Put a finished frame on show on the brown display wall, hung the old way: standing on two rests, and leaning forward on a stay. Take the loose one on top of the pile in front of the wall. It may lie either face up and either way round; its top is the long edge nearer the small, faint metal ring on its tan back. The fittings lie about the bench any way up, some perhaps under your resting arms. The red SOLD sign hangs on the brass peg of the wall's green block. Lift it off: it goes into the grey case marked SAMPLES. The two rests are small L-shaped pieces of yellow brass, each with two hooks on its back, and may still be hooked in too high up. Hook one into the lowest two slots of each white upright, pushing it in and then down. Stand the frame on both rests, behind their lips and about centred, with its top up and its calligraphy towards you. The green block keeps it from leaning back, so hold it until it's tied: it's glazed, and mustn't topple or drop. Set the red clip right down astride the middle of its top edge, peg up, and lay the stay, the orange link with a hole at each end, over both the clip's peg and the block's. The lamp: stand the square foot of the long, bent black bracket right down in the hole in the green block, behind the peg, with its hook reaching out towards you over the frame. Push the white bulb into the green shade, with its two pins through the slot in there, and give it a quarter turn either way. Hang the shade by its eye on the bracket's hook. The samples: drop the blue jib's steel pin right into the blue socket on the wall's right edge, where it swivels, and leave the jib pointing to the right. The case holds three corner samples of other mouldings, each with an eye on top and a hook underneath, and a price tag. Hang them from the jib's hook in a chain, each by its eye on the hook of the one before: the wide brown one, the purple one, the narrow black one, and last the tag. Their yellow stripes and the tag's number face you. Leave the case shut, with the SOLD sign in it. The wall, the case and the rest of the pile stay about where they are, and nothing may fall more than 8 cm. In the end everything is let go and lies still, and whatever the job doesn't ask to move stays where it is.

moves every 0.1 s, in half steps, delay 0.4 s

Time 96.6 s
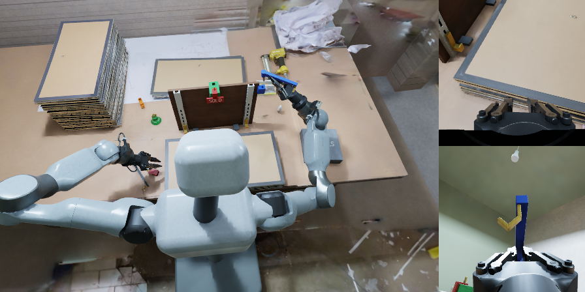C562 R548699439424444533551480583012e601767326 L425788379560576524532504405027e354674295

R502510504
R502510504498500504490
R504512504496500504490
R502512502
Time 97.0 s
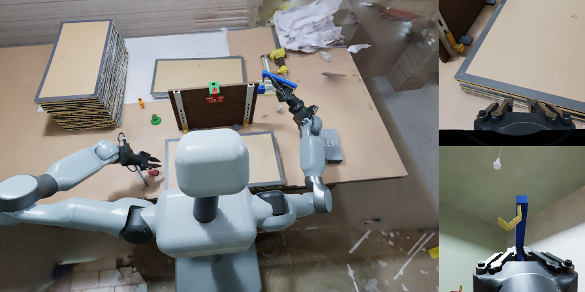C562 R550700440431439539554492584012e599771321 L425788379560576524532504405027e354674295

R502512502496502504490
R502510502
R500510502
R502508502498500502490
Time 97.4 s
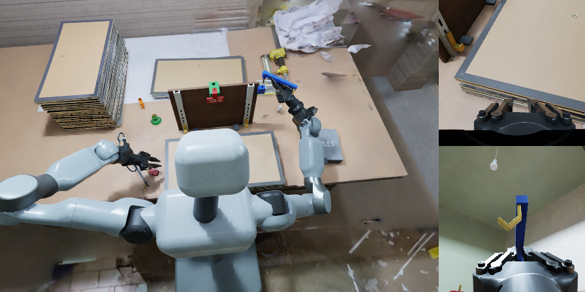C562 R550702441433438541555495583012e598772321 L425788379560577524532504405027e354674295

R502510504496500504490
R502512504
R502510502496502504490
R502510502
